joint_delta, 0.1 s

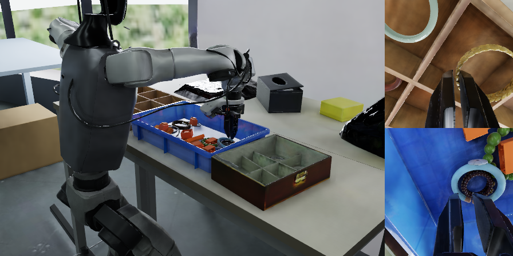R joints -95 -43 100 38 -4 -50 62, 315 -131 48, -2 -2 -100, 23 97 -3, 12. L joints -69 101 -85 9 19 -55 -47, 188 308 56, 0 -2 -100, -58 81 -2, 4. Camera -386 -800 454, 59 71 -37, 77 -64 0

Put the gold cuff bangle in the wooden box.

R516515501520477504474499 L534469484506551547564496
